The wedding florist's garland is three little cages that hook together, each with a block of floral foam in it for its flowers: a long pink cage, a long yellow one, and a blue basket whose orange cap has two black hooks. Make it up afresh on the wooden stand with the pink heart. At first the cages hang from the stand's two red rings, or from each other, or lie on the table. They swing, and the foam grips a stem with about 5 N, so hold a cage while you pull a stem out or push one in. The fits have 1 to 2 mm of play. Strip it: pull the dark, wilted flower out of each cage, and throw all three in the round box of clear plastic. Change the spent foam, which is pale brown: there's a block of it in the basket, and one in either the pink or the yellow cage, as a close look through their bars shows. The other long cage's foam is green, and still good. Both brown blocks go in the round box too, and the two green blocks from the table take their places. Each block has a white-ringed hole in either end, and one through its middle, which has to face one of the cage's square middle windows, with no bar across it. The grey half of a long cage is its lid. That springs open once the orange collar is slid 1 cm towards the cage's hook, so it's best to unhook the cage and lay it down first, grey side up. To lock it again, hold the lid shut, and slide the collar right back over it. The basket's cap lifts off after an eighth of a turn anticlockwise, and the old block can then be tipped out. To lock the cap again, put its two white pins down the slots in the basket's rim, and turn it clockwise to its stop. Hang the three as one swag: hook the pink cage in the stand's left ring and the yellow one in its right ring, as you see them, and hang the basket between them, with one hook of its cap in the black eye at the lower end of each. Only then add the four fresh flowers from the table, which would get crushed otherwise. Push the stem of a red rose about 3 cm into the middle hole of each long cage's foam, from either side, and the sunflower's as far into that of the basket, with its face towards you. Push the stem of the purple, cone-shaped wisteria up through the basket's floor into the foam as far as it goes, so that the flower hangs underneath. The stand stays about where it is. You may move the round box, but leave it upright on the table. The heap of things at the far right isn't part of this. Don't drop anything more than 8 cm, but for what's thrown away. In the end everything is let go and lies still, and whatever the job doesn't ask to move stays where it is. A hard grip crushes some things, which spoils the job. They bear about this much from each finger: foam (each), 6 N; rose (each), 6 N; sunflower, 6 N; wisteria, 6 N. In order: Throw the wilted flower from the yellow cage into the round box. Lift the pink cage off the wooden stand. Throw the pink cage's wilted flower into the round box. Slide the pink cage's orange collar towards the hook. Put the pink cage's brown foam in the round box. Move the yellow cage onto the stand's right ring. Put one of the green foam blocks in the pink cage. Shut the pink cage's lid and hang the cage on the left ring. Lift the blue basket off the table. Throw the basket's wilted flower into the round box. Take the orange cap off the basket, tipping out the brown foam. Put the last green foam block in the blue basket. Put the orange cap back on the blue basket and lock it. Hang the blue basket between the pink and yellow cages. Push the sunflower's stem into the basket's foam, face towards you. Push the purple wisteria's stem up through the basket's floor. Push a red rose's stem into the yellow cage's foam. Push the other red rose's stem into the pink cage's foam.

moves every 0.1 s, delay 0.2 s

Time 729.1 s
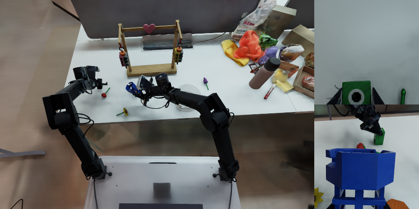C561 R470695376408534519520500598038 L410709402504577564600500494028

L502477499
L502490498
L502497498
L502496499
L501496500
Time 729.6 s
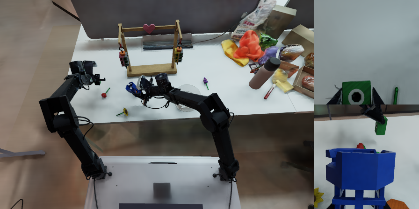C561 R470695376408534519520500598038 L410699403503577564600500495028

L501496500
L501496500
L501496500
L501498500
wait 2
L513492494499502497500
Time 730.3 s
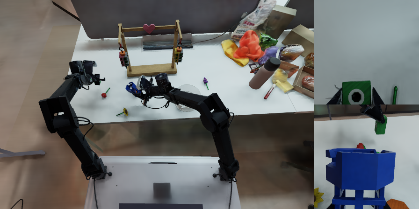C561 R470695376408534519520500598038 L410698402504577564600500494028

L524485488497503493500
L533481484496504490500
L522489488497502493500
L521490488497502493500
L525488486496502492500
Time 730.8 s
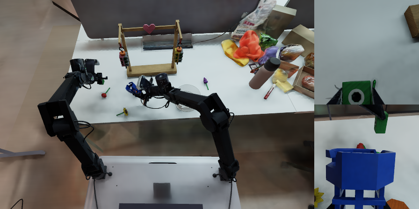C561 R470695376408534519520500598038 L418692399512577562599492491028

L531484482495503490500
L523488488497502492500
L522489488497502492500
L525487486496502492500
L530483483495503490500
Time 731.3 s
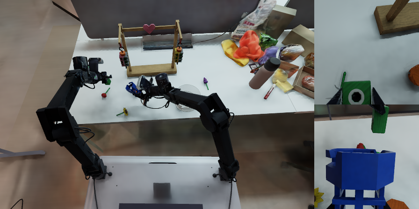C561 R470695376408534519520500598038 L429685393523578559597480488028

L523488489497503493500
L522489488497502493500
L525487486496502492500
L530483484496503490500
L522488488496503492500
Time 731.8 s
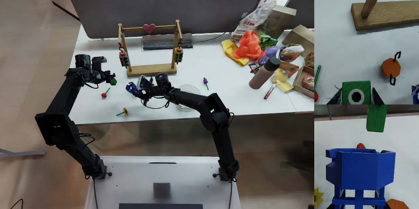C561 R470695376408534519520500598038 L440679388534577554594468486028

L517492490496502494500
L516493491497502495500
L517492491497502495500
L514492493498501495500
L511495494498501496500
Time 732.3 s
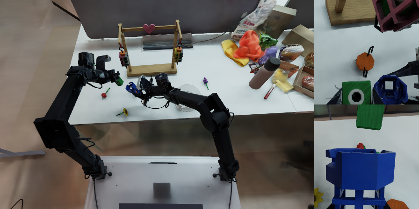C561 R470695376408534519520500598038 L449672383544575550589458484028

L509497495498501497500
L508498495498501497500
L507497496499501497500
L508496496499501497500
L508497496498501497500
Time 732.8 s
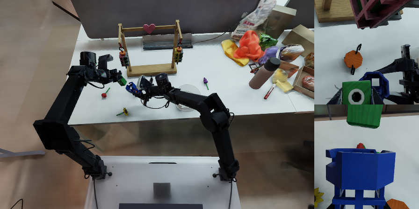C561 R470695376408534519520500598038 L454670381548573548587454484028

L506499497
L503500499
L502501499
L502501499
L502501499
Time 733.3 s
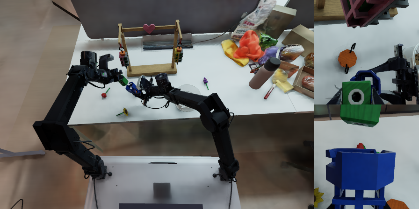C561 R470695376408534519520500598038 L456668380550572548586451485028

L502501499
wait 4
L503506500
L507511500501501500500
L509514500
L508512501
L507511501
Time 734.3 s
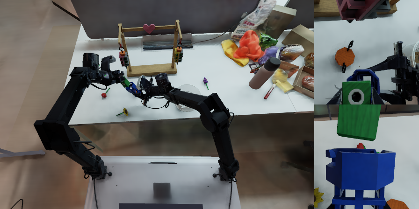C561 R470695376408534519520500598038 L458672379551572546585450484028

L506511501
L503507501
L503504503
L504502504
L503504503503497498500
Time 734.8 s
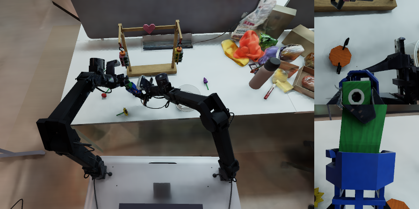C561 R470695376408534519520500598038 L462676379552572546585450483028

L502506501503496495500
L501505500504496494500
L500503499504497494500
L500503499504497495500
L500501500503498496500
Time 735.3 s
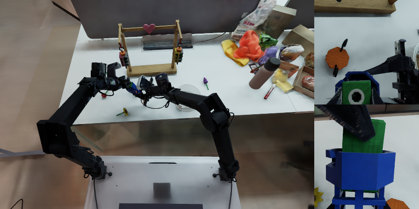C561 R470695376408534519520500598038 L463679378553568550583446485028

hold
L499499502
L499499502
L499499501
hold
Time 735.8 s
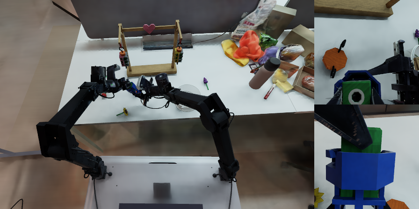C561 R470695376408534519520500598038 L464680378555565553581443485028

hold
hold
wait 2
L500500500500500501511
L500500500500500501511
L500500500500500500507
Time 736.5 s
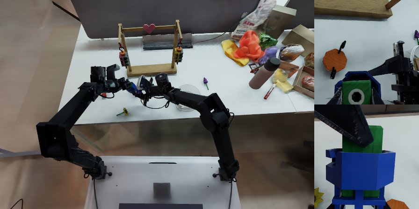C561 R470695376408534519520500598038 L464680378555564554581443485030

hold
hold
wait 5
L493491502
L487482503
L484477503
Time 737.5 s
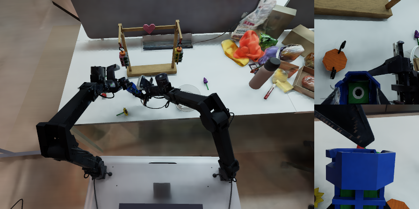C561 R470695376408534519520500598038 L464680378555564554581443485038

L485478501
R515501497501497500490 L495497501503503504509
R530501494501494500490 L505517502507504508509
R534500493501492500490 L508525504509504509506
R535499492501492500490 L506522507512503510510
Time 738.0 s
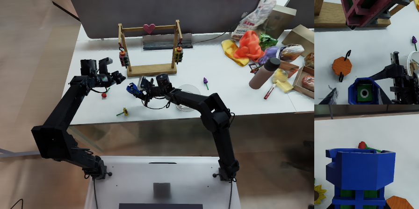C561 R473696375408534517518501598038 L457672380554563556582446482044

R535501488501491499490 L506520509514503510509
R532501487500491500490 L507519508513503509505
R532501487500491500490 L506519509513503509509
R535502487500491500490 L506522509513502510509
R534502487500491499490 L507523508512502510505
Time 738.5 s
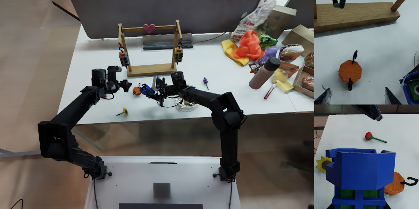C561 R490695373406534508509500600038 L461684382549561562587462469057

R533502487500491500490 L507522508512502510509
R530503486499492500490 L506519508511502509509
R526502486499492500490 L504517507510502508505
R522502488499493500490 L503514506508502506500
R511500490499495501490 L502508505505501504500
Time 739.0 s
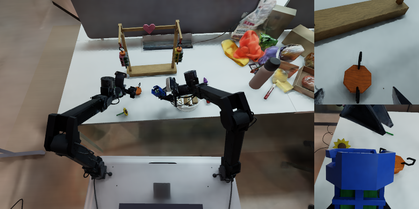C561 R506695370406534499499499600038 L465694384544557570590480460071

R503498493499496502490 L502508504505501504500
R499498494499497502490 L503510503506501505500
R499498494498498502490 L503513503505501505500
R499499495 L502510503505500504500
R499499495 L501508503505500503500
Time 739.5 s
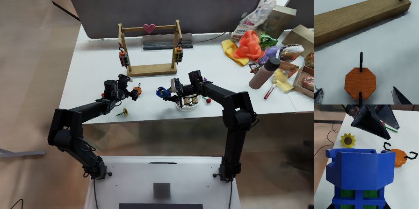C561 R511695369406535496495499600038 L466699386542553573589490456071

R499499496 L502508503504500503500
R499500497 L502509503504501504500
L502509502504501504500
L501506501502500503500
L500503501
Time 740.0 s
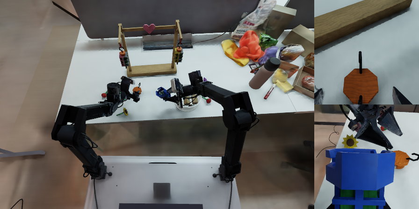C561 R511695368406533495494500600038 L467702387541551576589497454071

L499502501
L499502501
hold
hold
hold
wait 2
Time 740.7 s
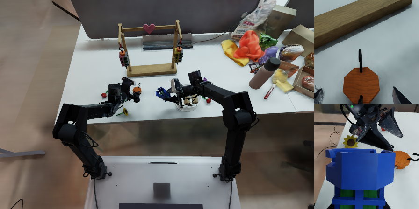C561 R510695368406533494494500600038 L467703387540551576589500454071

hold
L504512508501499500500
L508524516
L507519512
L505512510
L506510512
L503509508501499499460
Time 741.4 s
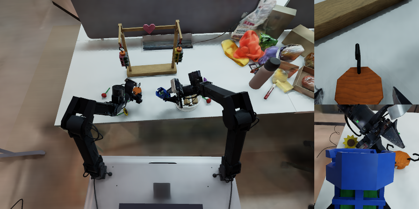C561 R510695368406533494494500600038 L470711391539551577589501454071

L501503503500499499460
L500497502501499499460
L500498501501500499460
L500498501500500499460
L500499500500500499460
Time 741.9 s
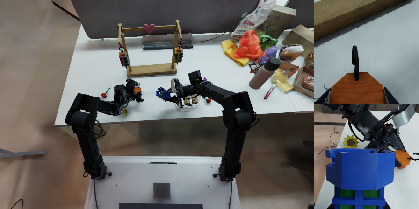C561 R510695368406533494494500600038 L471714393538550577589501455052

L500488500
L500477500
L501468500
L500468500
L500483498
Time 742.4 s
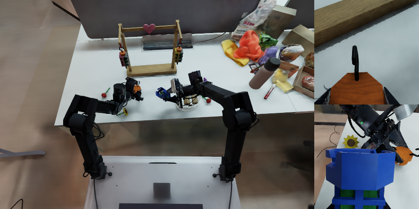C561 R510695368406533494494500600038 L471709393538550578589501455052

L500495498
L500500498
hold
L501498499
L501498500
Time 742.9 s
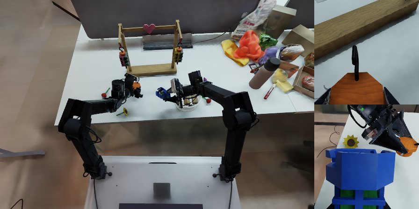C561 R510695368406533494494500600038 L470703393538550578589501455052

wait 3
L506487492501502495490
R500500500501499499490 L511475484502504490490
L513472482502505488490
L515474482502506487490
L517475481501506487490
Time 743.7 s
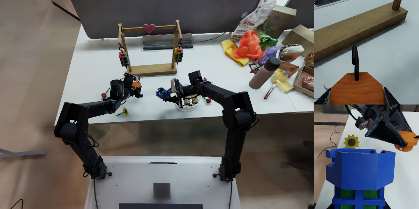C561 R510695368406534494494501600038 L473697390544545577588495452052

L516478483501505488490
L518478482502505488490
L520479481502505487490
L520481483502505488490
L521481483502505487490
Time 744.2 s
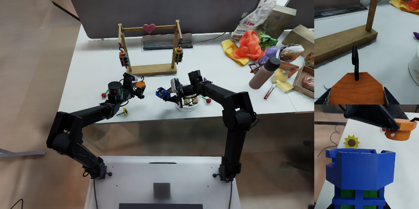C561 R510694368406534494493500600038 L481685382558533574581480445052

L522483483502505487490
L522483484502505488490
L513489491502502493490
L510492493501501494490
L510494494501501494490
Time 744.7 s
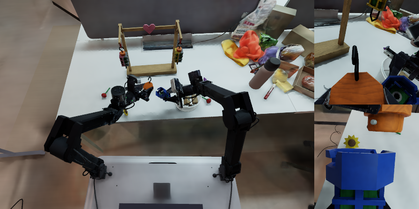C561 R510694368406534494493500600038 L491678374569520570572468438052

L511494494501501494490
L509495495501501495490
L506499496501500496490
L505500497501500497490
L505500498500500497490
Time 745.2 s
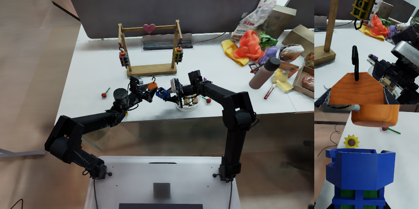C561 R510695368406534494493500600038 L497673370573511567566462435052

L505499498
L505500498500500498490
L503501499
hold
L499503501
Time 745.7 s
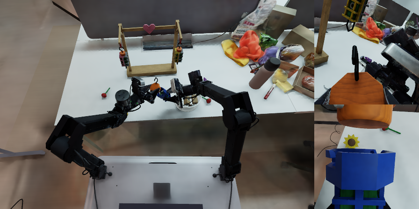C561 R510695368406534494493500600038 L500672369575508566563460433052

L499503502
L499503502
L499503501
hold
hold
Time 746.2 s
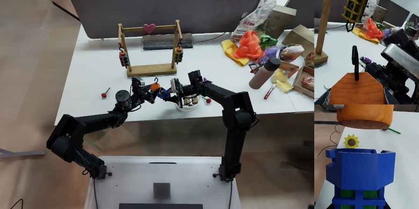C561 R510695368406534494493500600038 L500672369575508566563460434052

hold
hold
L504506499501500499490
L508512499502501498490
L506510499
L504505499501500499490
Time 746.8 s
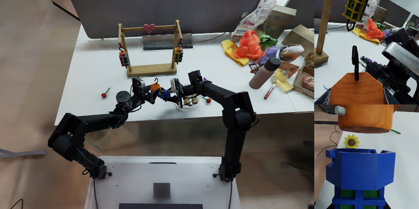C561 R510695368406534494493500600038 L501674369574507566563460433052

L505504500500498499490
L506508500500500500490
L505508500501502500490
L503504500502502500490
L504503500
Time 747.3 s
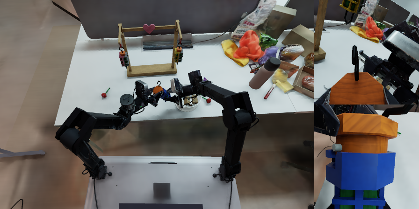C561 R510695368406534494493500600038 L504679369574506566563460433052

L504504500
L504505500500500500490
L503502500504505501490
L502501499508511501490
L502500496511516502490
